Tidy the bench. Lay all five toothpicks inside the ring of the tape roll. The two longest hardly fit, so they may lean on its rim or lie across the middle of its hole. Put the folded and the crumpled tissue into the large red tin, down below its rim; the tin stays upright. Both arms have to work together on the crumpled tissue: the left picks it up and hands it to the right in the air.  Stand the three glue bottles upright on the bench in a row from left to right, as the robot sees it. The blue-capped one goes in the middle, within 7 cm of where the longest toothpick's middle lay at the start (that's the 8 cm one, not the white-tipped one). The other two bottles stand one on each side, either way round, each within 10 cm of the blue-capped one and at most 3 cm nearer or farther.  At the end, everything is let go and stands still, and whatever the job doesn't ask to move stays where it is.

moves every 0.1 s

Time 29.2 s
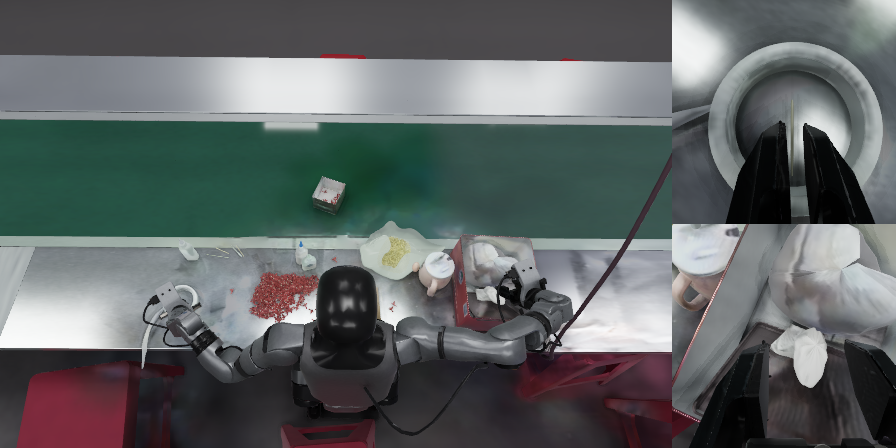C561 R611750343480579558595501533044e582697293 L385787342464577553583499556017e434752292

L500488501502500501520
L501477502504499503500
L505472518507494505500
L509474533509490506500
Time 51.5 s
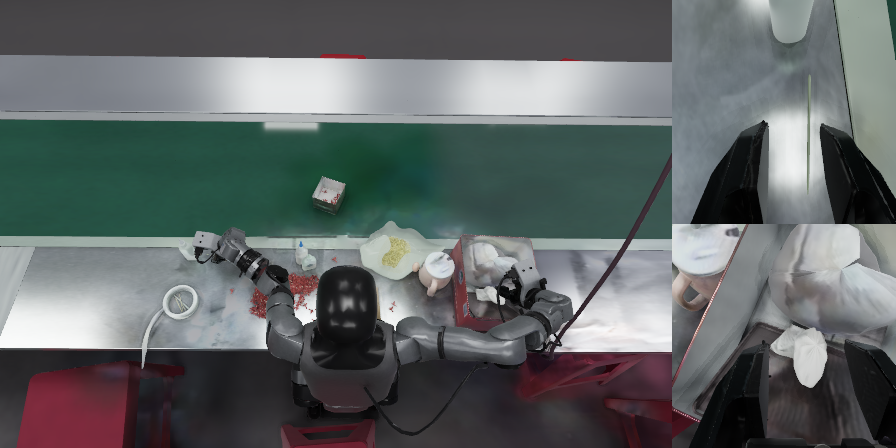C561 R611750342480579558595501533044e582697293 L406787379449586507516501599029e458744342

L505503512
L503495512501502503500
L503491511501503503500
L502490511501503503500
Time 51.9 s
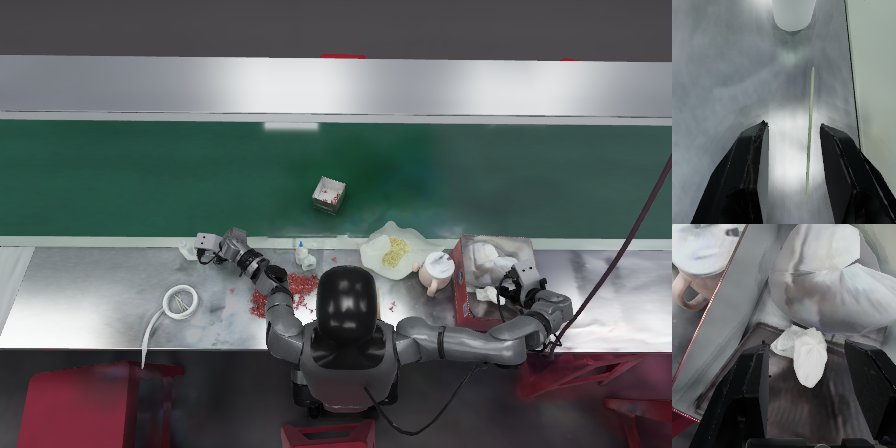C561 R611750342480579558595501533044e582697293 L407790379449586506513501599029e457744341

L503490511501504503500
L503490511501504503500
L502491509501503503500
L502494507501502502500
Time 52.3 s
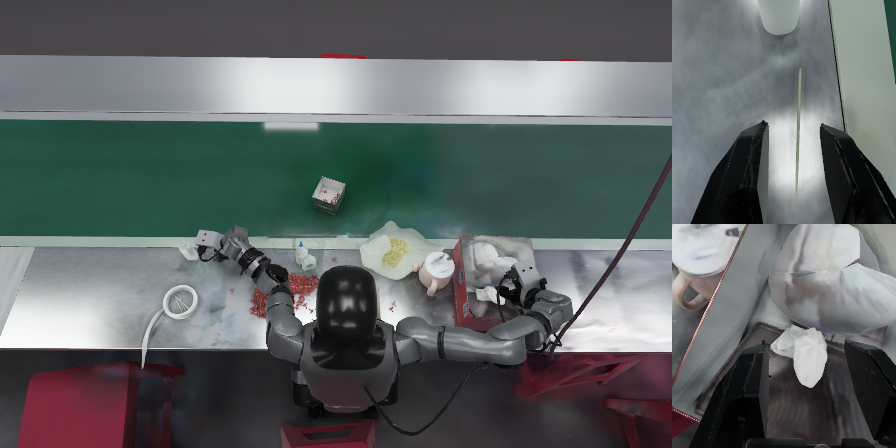C561 R611750342480579558595501533044e582697293 L407788381448585507515501599029e458743342

L501497504
L500498502
hold
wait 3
L500503500500500500495
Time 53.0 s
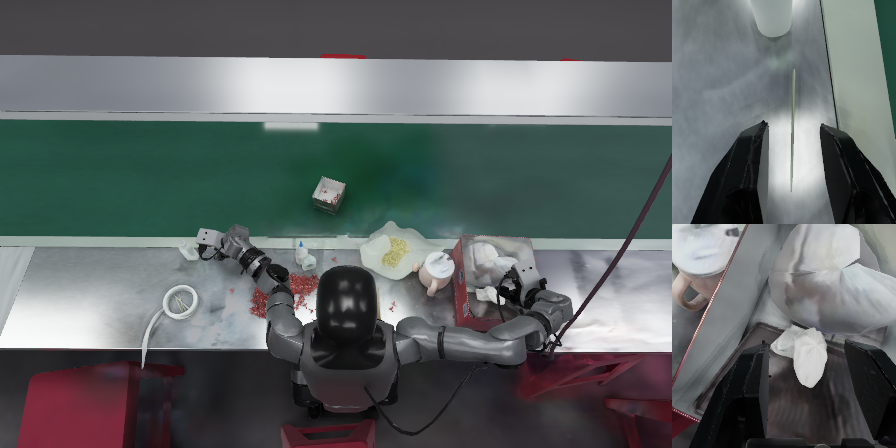C561 R611750342480579558595501533044e582697293 L407787381447584508516501599028e458743342

L500505500500500500495
L500508499500500500494
L500510498499500500494
L500511497499500500494
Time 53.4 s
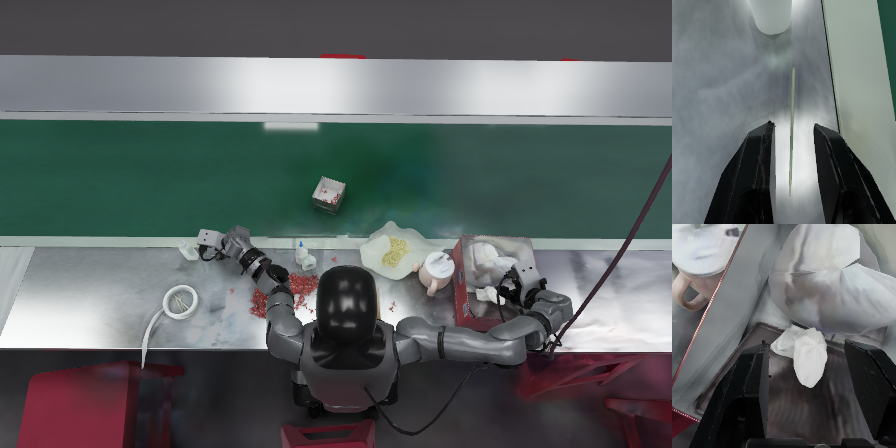C561 R611750342480579558595501533044e582697293 L408789382447584508516500599020e458744342

L500512498499500499494
L498509497499499500494
L500507498499500499494
L500505498500500499494
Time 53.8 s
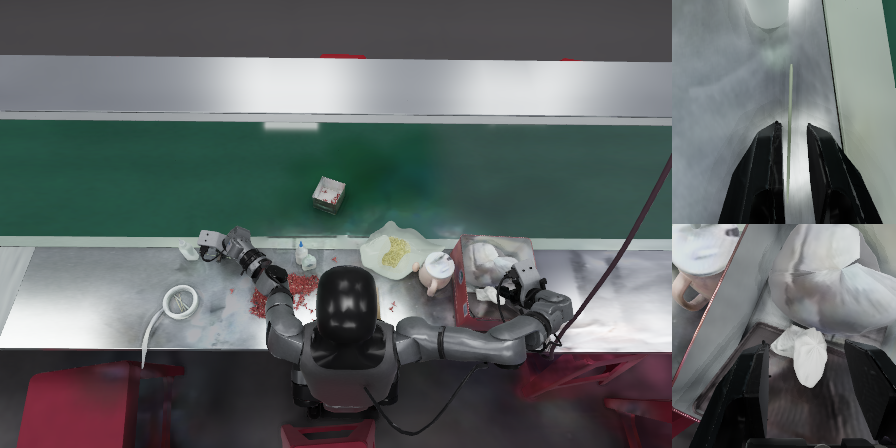C561 R611750342480579558595501533044e582697293 L407791382446584509516500599012e457744341

L501505497499500499495
L500505496499500499495
L500505496499500499495
L501493494499500500495
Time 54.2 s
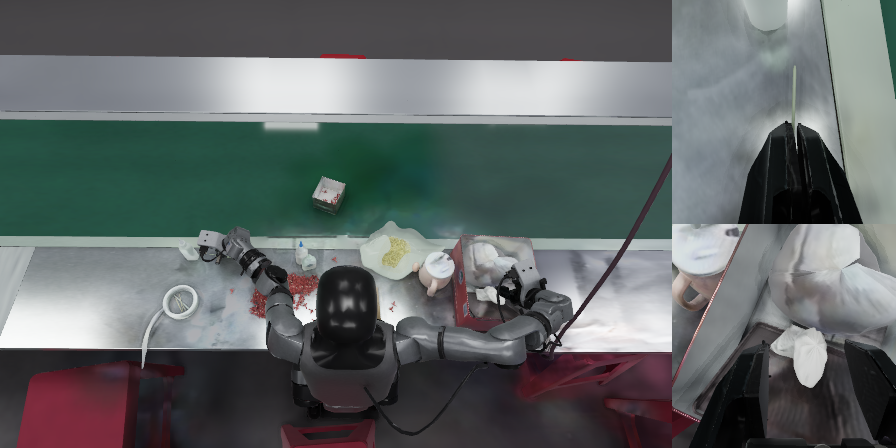C561 R611750342480579558595501533044e582697293 L407790382446584509516500599001e458745341

L501481492499501502500
L498467479500502511500
L493457469502504520500
L491453455505507529500
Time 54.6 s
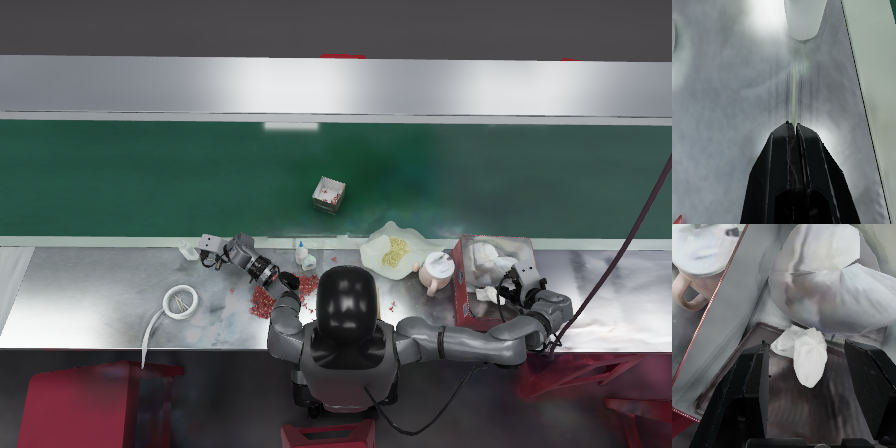C561 R611750342480579558595501533044e582697293 L407784373437577510519503598001e464752337

L487448447508509534507
L479456447510517529500
L470464452510523522500
L460483465507529507500
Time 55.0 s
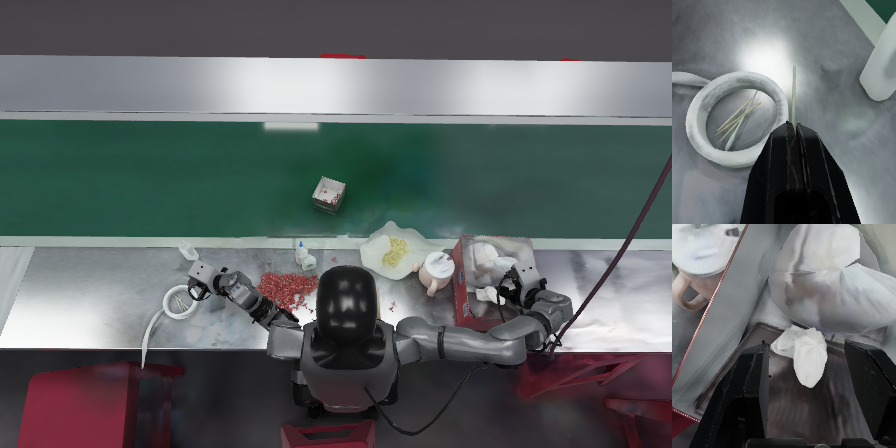C561 R611750342480579558595501533044e582697293 L397773352420553528537506593001e461765317

L456500474504531495500
L458512480500526489500
L466521483498521487500
L479521491500511490500
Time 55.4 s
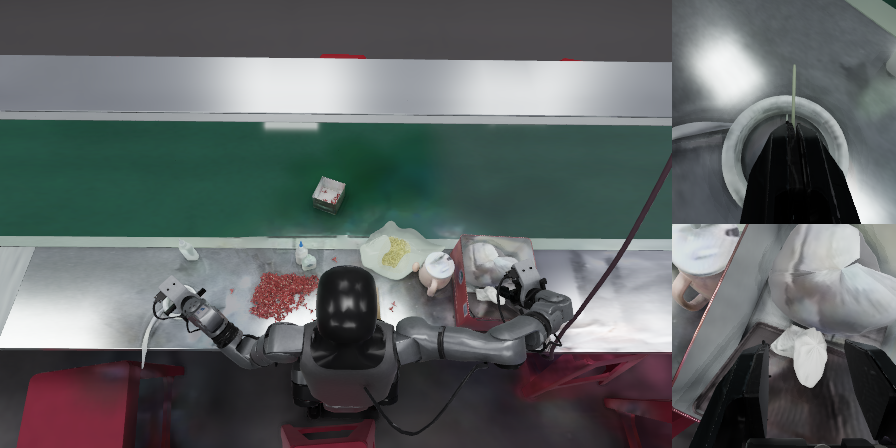C561 R611750342480579558595501533044e582697293 L384777345438562549564504577001e443761300

L486520493501504494500
L494519496501500497500
L494516495
L495513495
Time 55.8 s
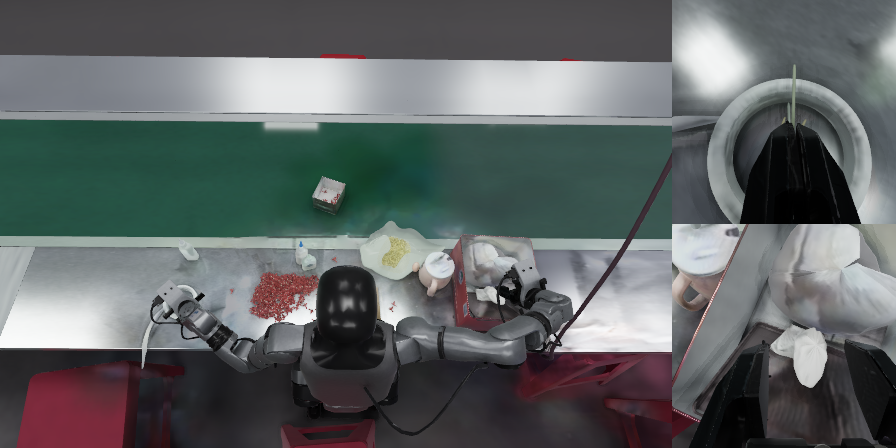C561 R611750342480579558595501533044e582697293 L383785346444565551567499574001e442761298

L494510494
L493504493
L493499493
L494499492
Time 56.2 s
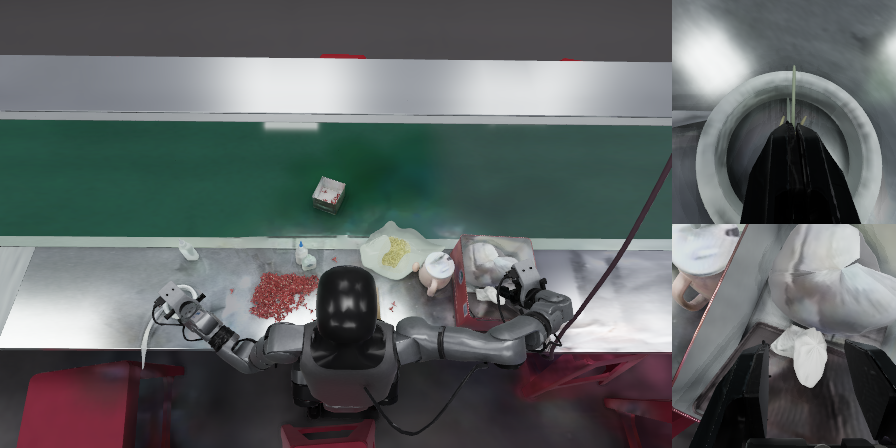C561 R611750342480579558595501533044e582697293 L383787346443564552567499574001e443761298

L495499492
L495499491
L495499491
L495499492
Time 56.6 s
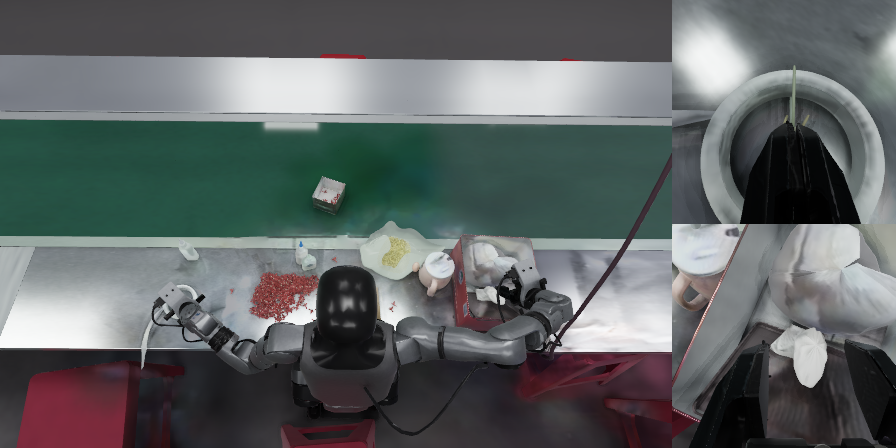C561 R611750342480579558595501533044e582697293 L383787345443564551567500574001e443761297

L496499494
L498498498
L499498499
L499498500
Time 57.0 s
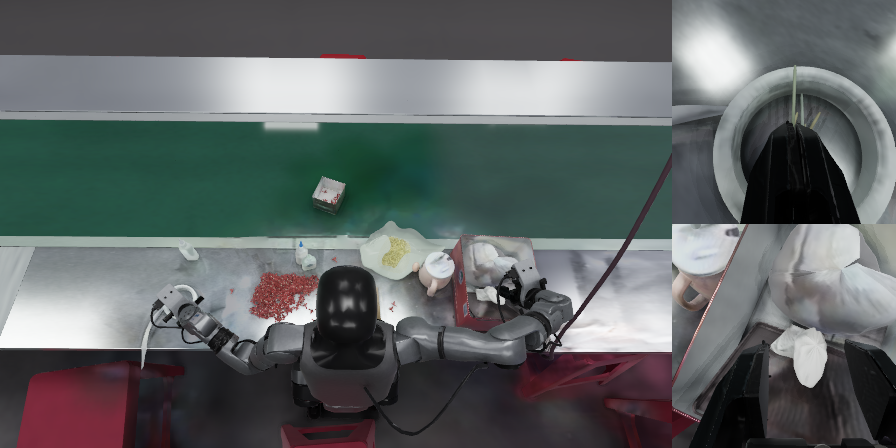C561 R611750342480579558595501533044e582697293 L382787344442565550566500576001e443761297

L499498501
L499498501
L500498501
L500498501
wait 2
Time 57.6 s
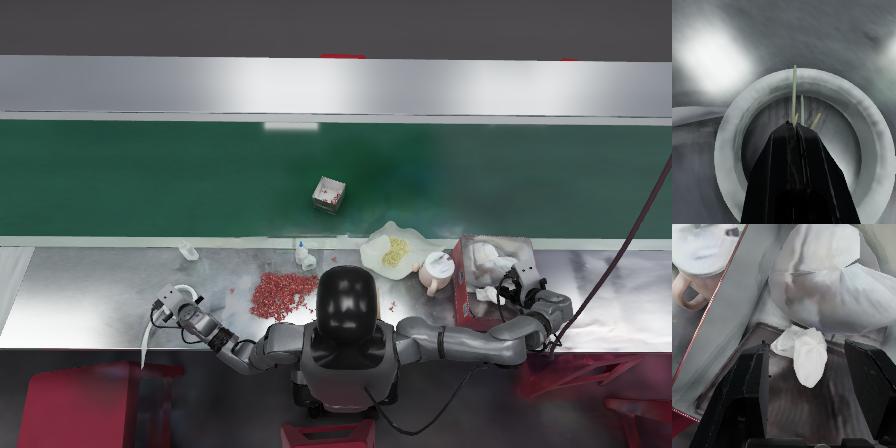C561 R611750342480579558595501533044e582697293 L382787344442564550566500575001e443761297

hold
L500500501500500500529
L500500501500500500529
L501487502502501501519
L502475503503502503500
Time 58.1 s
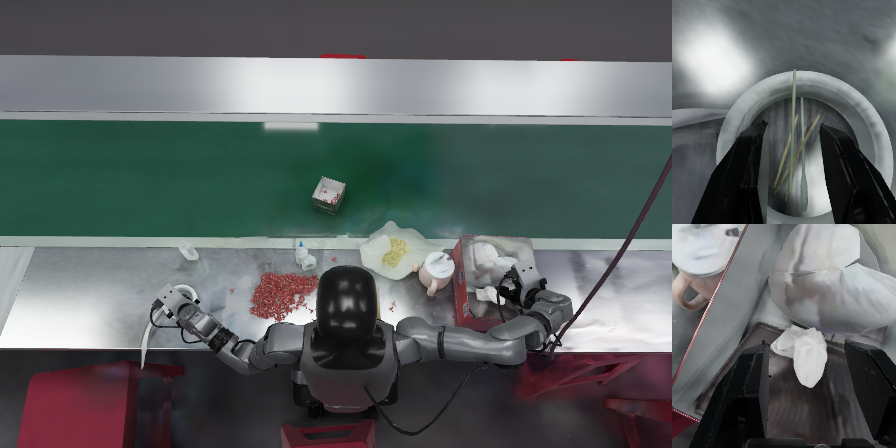C561 R611750342480579558595501533044e582697293 L382785344442563551566500575029e442761296

L512469513504512503500
L523473522503522502500
L536482533502533501500
L546490541502539499500
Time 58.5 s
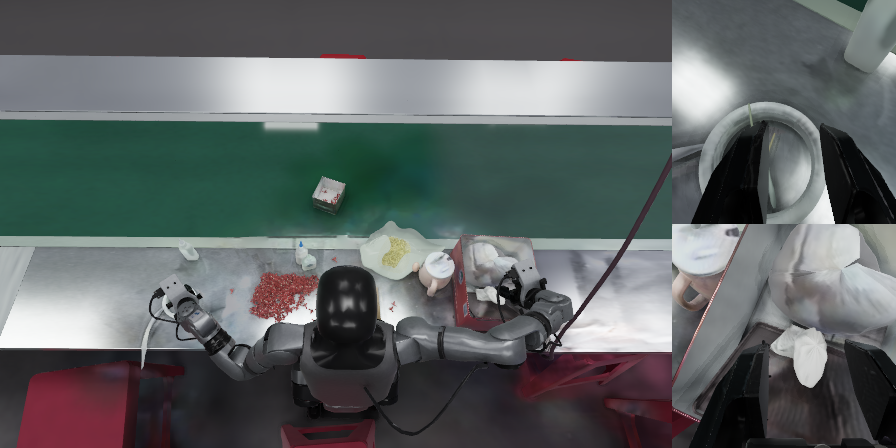C561 R611750342480579558595501533044e582697293 L389776351455560566583501556029e439757293

L551495542502542499500
L553495541502543499500
L555498536501542498500
L556498532500542498500
